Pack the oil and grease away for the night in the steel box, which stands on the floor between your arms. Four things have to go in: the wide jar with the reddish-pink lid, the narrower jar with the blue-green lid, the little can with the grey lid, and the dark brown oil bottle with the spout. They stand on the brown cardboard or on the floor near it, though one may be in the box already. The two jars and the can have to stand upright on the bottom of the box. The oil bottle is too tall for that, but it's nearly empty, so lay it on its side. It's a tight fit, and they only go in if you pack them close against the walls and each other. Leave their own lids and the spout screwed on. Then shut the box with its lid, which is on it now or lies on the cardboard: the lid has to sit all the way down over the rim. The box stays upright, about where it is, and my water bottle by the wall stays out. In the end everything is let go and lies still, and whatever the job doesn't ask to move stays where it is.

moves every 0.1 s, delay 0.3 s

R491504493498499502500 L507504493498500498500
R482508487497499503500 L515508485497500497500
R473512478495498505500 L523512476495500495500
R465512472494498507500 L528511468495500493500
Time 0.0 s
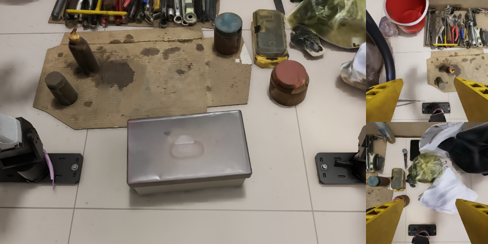C562 R603603380502588548600499497095 L399602386503588548600499496094

R465511470494499508500 L529509464495499493500
R464513469493500508500 L529512463494499492500
R464515469493500509500 L531514463493499491500
R463516469492500509500 L530515464492499491500
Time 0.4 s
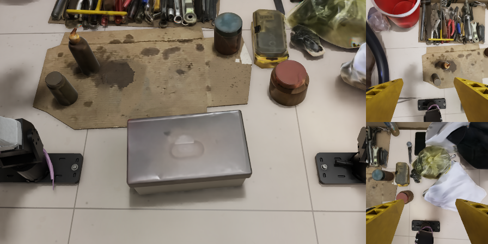C562 R595607375497590544600503501095 L405607381507590544600495495094

R475510477494501507500 L522510473494498493500
R474510477494501507500 L522510473494498493500
R472511476494501508500 L524512471493498492500
R465515471492500508500 L529515465492499491500
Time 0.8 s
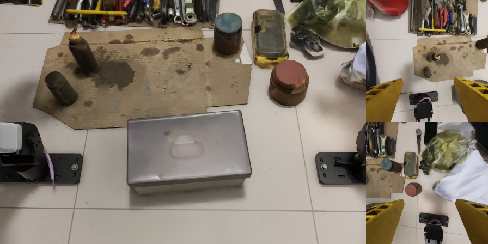C562 R584611366489592538599510504095 L415611371514591539599488494094

R475509478494501507500 L521510472494498493500
R475509478494502507500 L520510472494497493500
R473511476493502507500 L522511471493496493500
R466515472493500508500 L527515467492497492500
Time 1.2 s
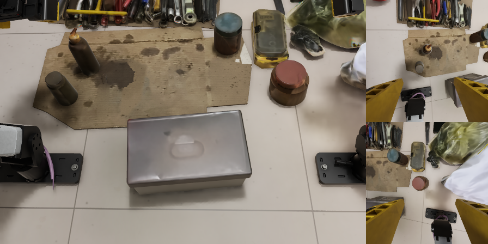C562 R574615359483593533599516507095 L423615363520592533598481493094

R476509480495502507500 L519510475494497494500
R476509482495504507500 L517509477494495494500
R472509481495503508500 L520510477494495493500
R465512476494501509500 L526514471493497493500
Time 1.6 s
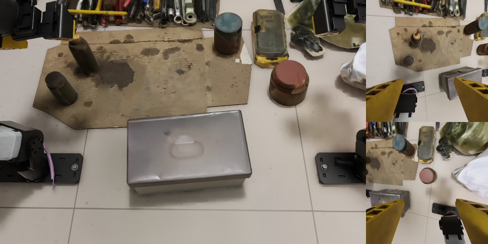C562 R565619352477594525597521509095 L431618354526593527597475492094

R475508483495503507500 L518510478495496494500
R474507484495504508500 L517509480495494494500
R471509483495503508500 L519510480495493494500
R465512476494501509500 L525514474494495493500
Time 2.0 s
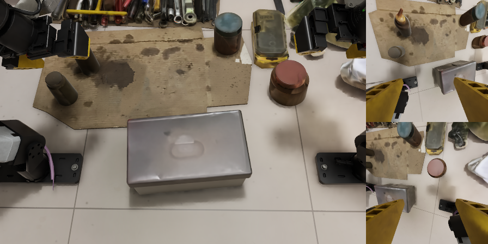C562 R557623345472594520596527509095 L439622346532593520595469492094

R474508483495502507500 L517510482496494495500
R473507484495503508500 L517509485496492494500
R469507483495503509500 L520509484496492494500
R464511477494501509500 L525513477495494493500
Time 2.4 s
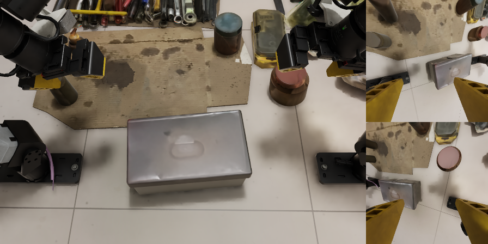C562 R548627338467593514594532509095 L446626337538592513593463493094

R472507484496502508500 L519509484497494495500
R471507486495503508500 L520508486497492494500
R468508484495502508500 L522508485497492493500
R462512477493500509500 L526512479495494492500
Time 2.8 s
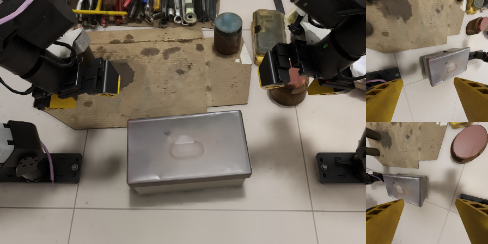C562 R539631331461592508592539509095 L453630329542591508591459495094

R470508483495501507500 L520508486496494494500
R470510486495502508500 L521511489497493493500
R470512487495502508500 L522514489498494493500
R470517484495501508500 L522519488498495494500
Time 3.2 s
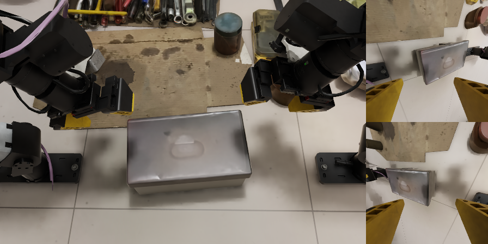C562 R532634326456590504590543508095 L459634322546589504589454498094

R476512488496501506500 L518513492498496495500
R479510493497501506500 L515511499499495495500
R483509496499501506500 L512511501500496496500
R486513496499501504500 L508513501501497497500
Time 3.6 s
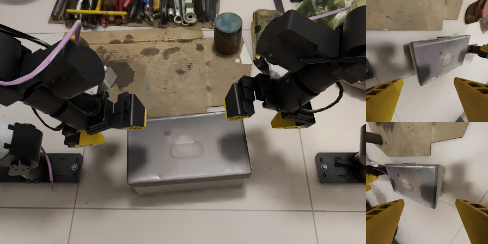C562 R524640320452588499588548506095 L465639316550586501586450502094

R489512495499500503500 L507511500501498498500
R489509498499500503500 L506509501502498498500
R491505499500500503500 L504506502
R493505498 L503506503
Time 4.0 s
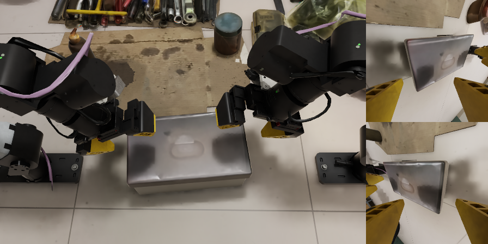C562 R520645318449586497586551504095 L468644315552585500585448506094

R495506498 L502507504
R496508498 L501510503
R496509499 L501510503
R496506499 L500507503
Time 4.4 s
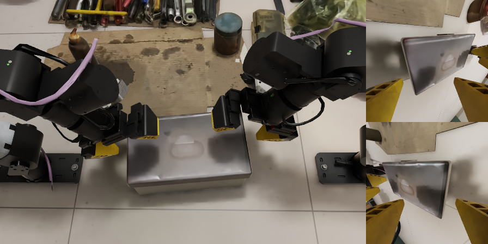C562 R518647318448585497585552504095 L470646314554584500584447506094

R496503499 L500504503
R497501499 L500502503
R497501498 L499502503
R498501498 L499502503
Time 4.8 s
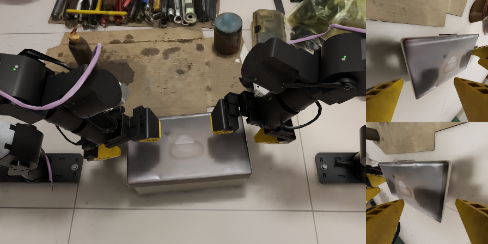C562 R518649318448585497585552504095 L470648314553585500584447506094

R499502498 L498502503
L498502503
L498502502
L499501501
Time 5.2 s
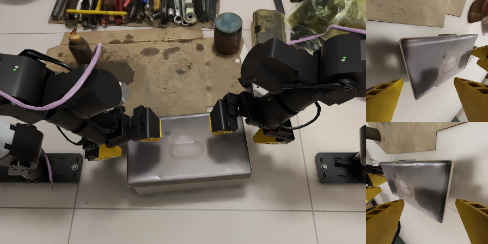C562 R517649318447585497585553504095 L470648315554584501584446506094

hold
hold
hold
R496500499 L503500499
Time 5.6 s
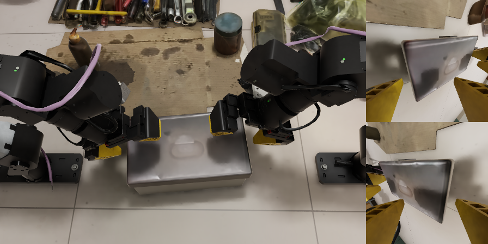C562 R517650318447585497585553504095 L470649315553584503584447506094

R493500497 L506499499
R489498498 L509498499
R487494500 L513495500
R484489501 L516490500
R482485501501501504500 L518486500499500497500
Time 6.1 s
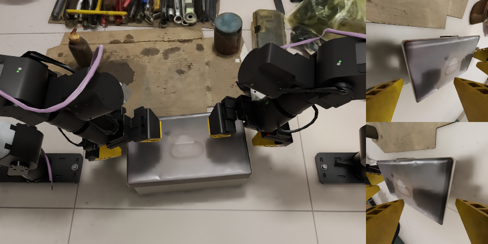C562 R517651317449586496586552504095 L470650315552585503585448506094

R483485501501501505500 L519485500499500495500
R484487502501501504500 L517487501499500495500
R485486502501500505500 L516487500499501494500
R482483502501500507500 L519483499499501492500
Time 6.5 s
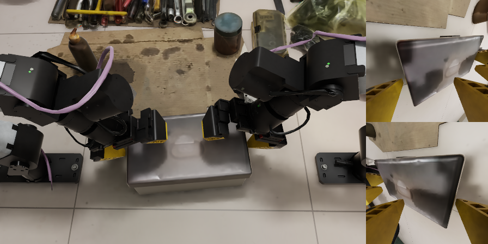C562 R514651316450586496586551504095 L473650315550586503586450506094

R481478502501499511500 L521478499499501489500
R478474502501499513500 L523474499500501486500
R477469503501499516500 L524469499500501484500
R475465503501499518500 L526465500500501481500
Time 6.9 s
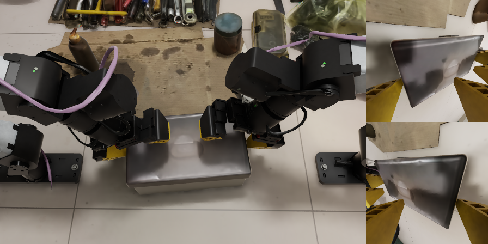C562 R513651316451587497587549504095 L473651315549587503587451506094

R475461503501499519500 L526461500500500480500
R475457503502498520500 L527458500500500480500
R475454503502499519500 L527456500500500482500
R475452503502499518500 L527453501500500483500
R475445503501499517500 L527445501500500483500
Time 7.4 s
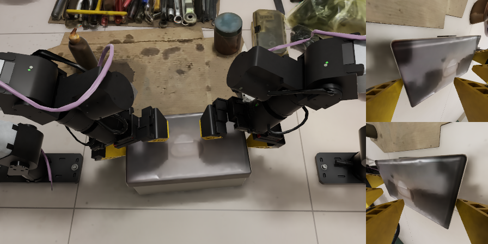C562 R513650316449586497586551504095 L473649315551586503586449506094

R475439504501499517500 L526441501500500483500
R474437511502499517500 L525441509500501483500
R473439518502499517500 L524443517500502484500
R472449530502499517500 L522453530501504484500
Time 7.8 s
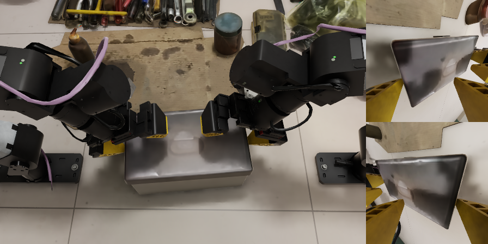C562 R513646316449586497586552504095 L473644315552585503585448506094

R470460536502498516500 L521462536502507484500
R471468531503496515500 L521470531503509485500
R471471531503495515500 L521473530504512485500
R471471534504495515500 L520473532504514485500
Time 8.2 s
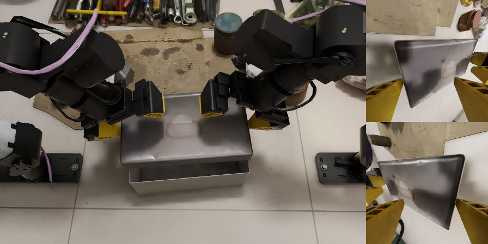C562 R513638321448585499585552502095 L473637320552585504585447509094

R472470531503494515500 L520473529503513485500
R471471535504495515500 L520473532504513486500
R472471537504494515500 L518474532504515486500
R473472532504494515500 L519474527504515486500
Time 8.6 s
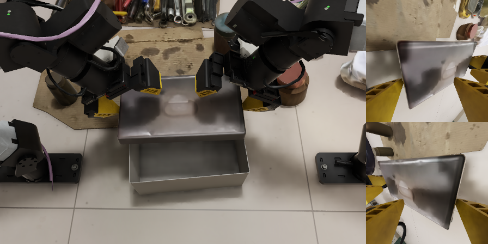C562 R511638332448585500585552499095 L471637333552585504585448509094

R472472534504494515500 L518476531504514486500
R473473536505495514500 L517477533504514486500
R473473532505495514500 L517478529503513486500
R473482532505494514500 L518486529503513486500
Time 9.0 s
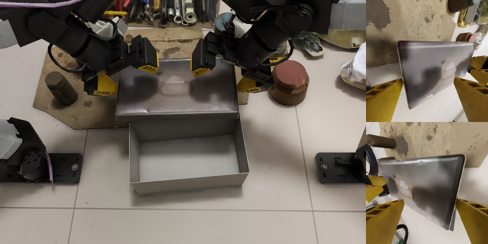C562 R510639344448585501585552496095 L469638346552585503585448507094

R474490531505494514500 L517494527504513486500
R475491527504494513500 L518494522504512486500
R474498522505494514500 L520502518505511486500
R476505517506495514500 L520510513505510486500
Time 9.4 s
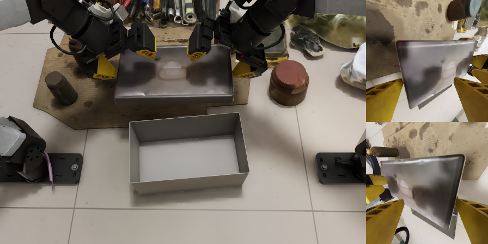C562 R508639353447585502585553496095 L468639355552585501585448505094

R476514513506495514500 L520523509504509487500
R476520512505495514500 L521526508503508486500
R477509512505495513500 L521513508504507486500
R477503512505495514500 L522506510505506485500
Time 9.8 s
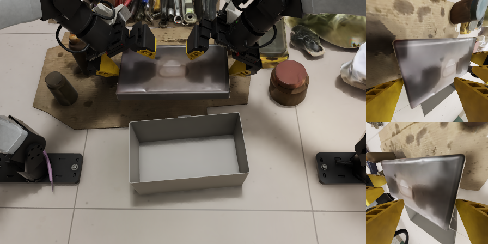C562 R507646359447585502585553496095 L467645361552585499585448501094

R477498512506495514500 L522501510505506485500
R477499511505495514500 L522503509504506486500
R477494509505495513500 L522497507504506486500
R478492509505495513500 L522495506504506486500
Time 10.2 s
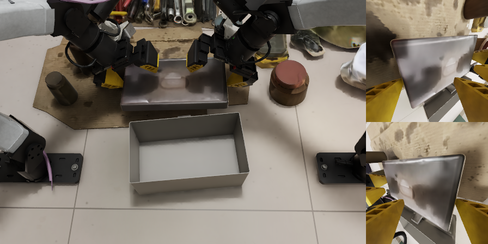C562 R507658360447585502585553496095 L467657361552585497585448500094

R478489509505495514500 L522493506504506486500
R478490508505495514500 L522493506504506486500
R477489508504495513500 L521492506503506486500
R477488508504495513500 L521492506503506486500
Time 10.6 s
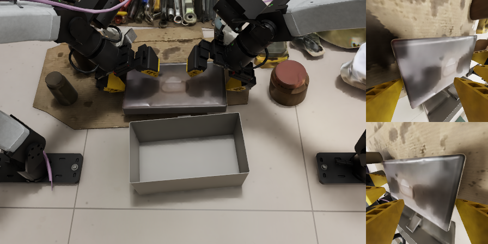C562 R507663360447585502585553496095 L467662362552585498585448500094

R477488508504495513500 L521492505503506487500
R477488507505495514500 L522493505503506487500
R477487507505495514500 L522491504503506486500
R477484507504495514500 L521489504503506487500
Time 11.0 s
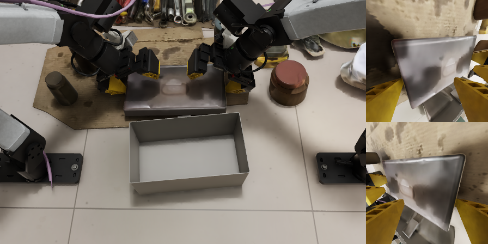C562 R507665361447585502585553496095 L467665363552585498585448500094

R477481508504495513500 L521487503503506487500
R477480508504495513500 L521485503502506487500
R477479508504495513500 L521485503502506487500
R477479507504495513500 L521485503502506487500
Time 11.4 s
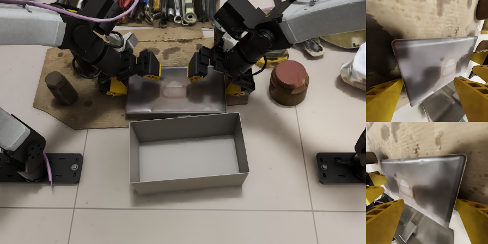C562 R507668361447585502585553497095 L467667363553585499585447500094

R477479507504496513500 L520485503502505487500
R476479507504496513500 L519485502502505488500
R476479506504496513500 L519484502501505488500
R476479506504496513500 L519485502501505488500
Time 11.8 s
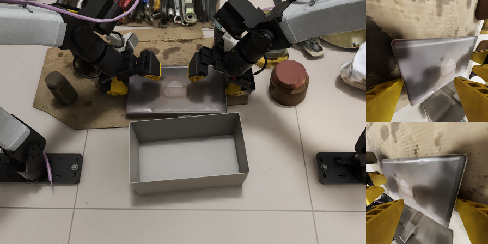C562 R507668361447585502585553497095 L467667363553585499585447499094

R483485505503497510500 L513490500500503491500
R490491504502498506500 L507495499499502494500
R498495502501499504500 L498497498498501497500
R507499501499500501500 L489499497498500499500
R514494500 L484489496
R521488498499500499500 L480480495497501500500
R526473500499501496500 L476464494499502501500
R528460500499501493500 L474451494501503503500
R526462511499501487500 L471452496507506504500
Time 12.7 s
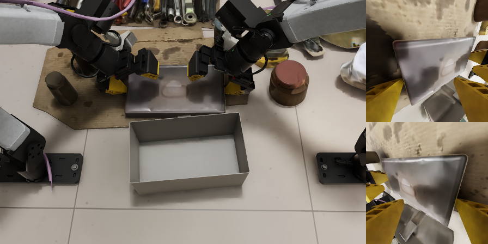C562 R507667362445583501583555498095 L465666364555584499584445499094

R524470522500501482500 L467461494509508506500
R527485525499501478500 L466476491508508508500
R531500525497502473500 L465484492509508510485
R535506524496503469500 L465485495512509510485
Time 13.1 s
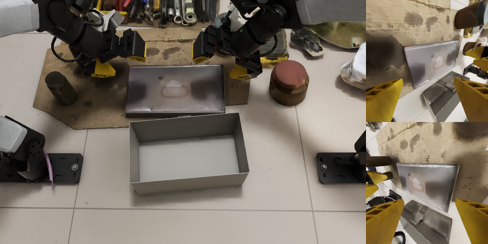C562 R510656365444583504583556499095 L461653367556583504583444494094

R534504523497503470500 L467484498513508509492
R534498526498502471500 L466486500515509509500
R536496527498502470500 L465490501517509509500
R535499522498503472500 L468494500515509509500
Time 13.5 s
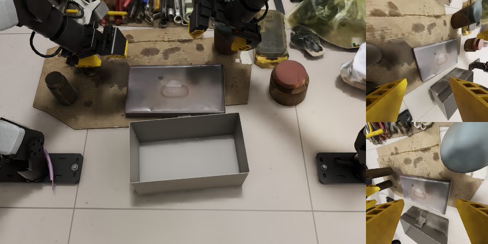C562 R510647379457590509590543500095 L452646367553584512584450479080

R537500519497503472500 L466499500516510510500
R538501515496503472500 L463505498517511511500
R535500514496502475500 L459508499519512511500
R534502508496502477500 L461505500521513510500
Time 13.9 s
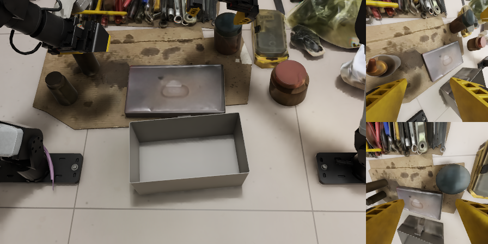C562 R511643391471595514596530500095 L445641370551583523584457466080

R533505497494502481500 L474502500516512508500
R530507492494502484500 L481501499515512506500
R527507490494501487500 L484501499513512505500
R524507492495501488500 L483502498513510504500
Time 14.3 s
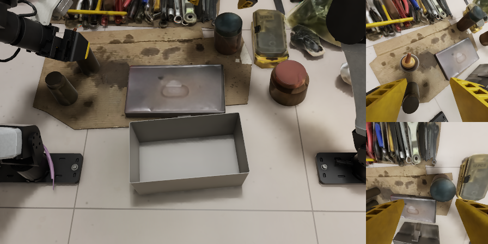C562 R514641399486598516599515499095 L431642372545581537584475453080

R522506493495501489500 L488501498509508503500
R521506494496502490500 L492500497508508502500
R518506494496501492500 L494500497507507501500
R514504494496501494500 L492501496506506501500
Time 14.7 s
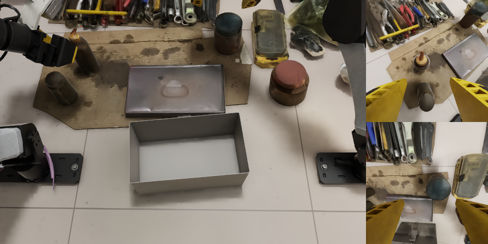C562 R516641398490598515599510499095 L425642373544577545581487443080

R509503494497500496500 L493502495506506501500
R505503495498500497500 L496501495504505501500
R501502497 L496501495504505500500
R499502498 L496501495504505500500
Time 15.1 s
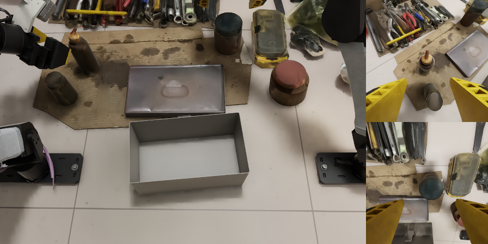C562 R520641398497599513600504497095 L422642374545575549579494438080

R498502499 L497502495503504500500
R499502499 L500502494501503499500
L502502493
L502502493
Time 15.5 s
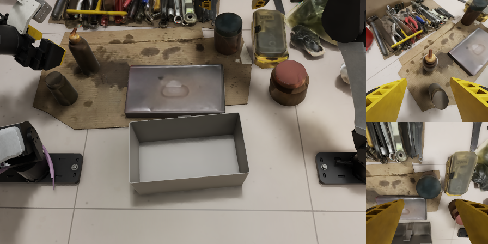C562 R521642397498599512600502497095 L420641375545573552577498436080

L502502493
L502502493
R499498501 L502502494
L501502495
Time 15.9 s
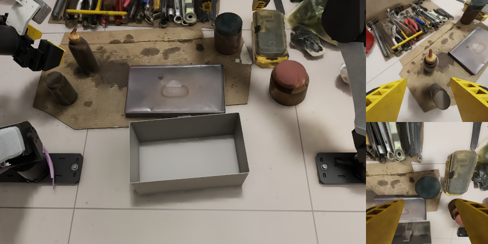C562 R522642397499599511600501497095 L419641375546572553575500434080

L501503496
L501502497
L501501498
hold
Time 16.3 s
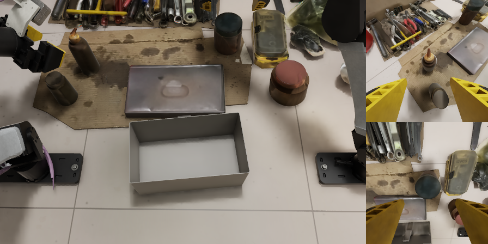C562 R522642397499599511600501497095 L420641374547571552575499434080

hold
hold
hold
hold
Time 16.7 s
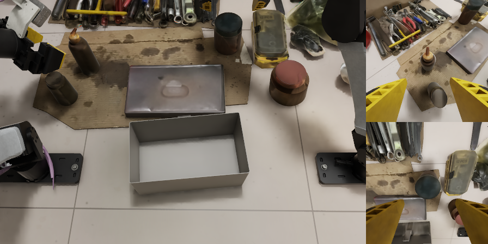C562 R522642397499599511600501497095 L420642373547572551575498434080

hold
hold
hold
L505507507
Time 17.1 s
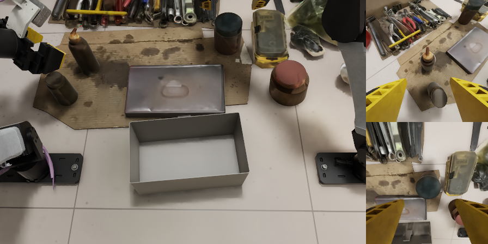C562 R522642397499599512600502497095 L420642373547572551575498434080

L510514513
L516523521
L516528528500497501500
L509522527502495502500
L506519530503494503500
L506518531505494503500
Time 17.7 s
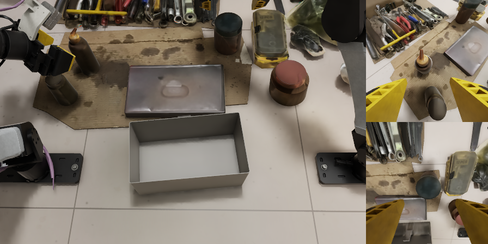C562 R521642397499599512600502497095 L424646374550572549573496431080

L506518529504494502500
L505516524504495502500
L500507521504495502500
L498501517504495502500
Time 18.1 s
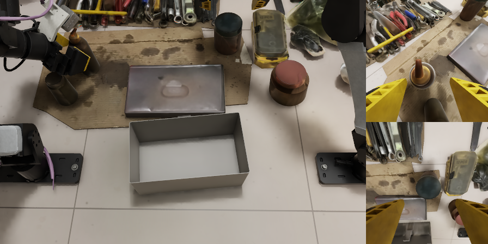C562 R521642397499599512600502497095 L430655380550573547572495431080

L496500512503496502500
L496499508503497502500
L496500506502497502500
L496500505502497502500
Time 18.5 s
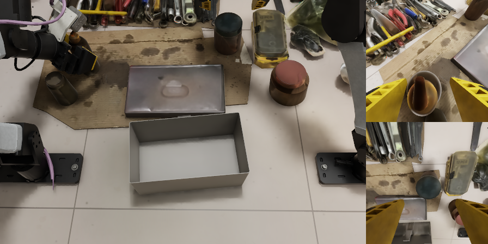C562 R521642397499599512600502497095 L432658384549572549573496432080

L496501504501498502460
L497501502500499501460
L498501501500499501460
L499501501500499501460
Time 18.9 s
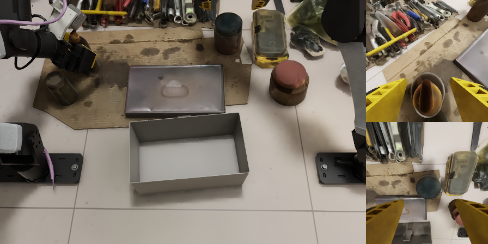C562 R521642397498599512600502497095 L431657385547572551575498433070

L499501501500499501460
L498501501500499501460
L499489501
L499478501
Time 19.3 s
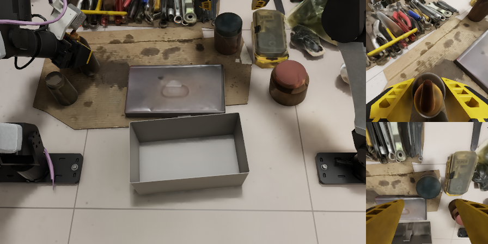C562 R521642397498599512600502497095 L431657386547572551575498434045

L506463492499502503490
L514449484499506504490
L523451475499509505490
L525463467497509506490
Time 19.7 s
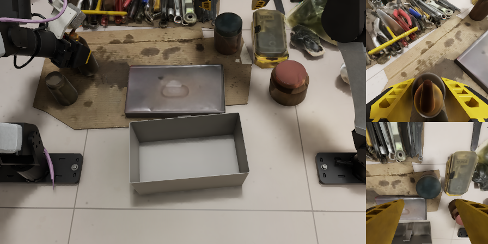C562 R521642397498599512600502497095 L430657385546573550576498435045

L524478461493509508490
L515488469493505507490
L513484473495504507490
L516480473496505507490
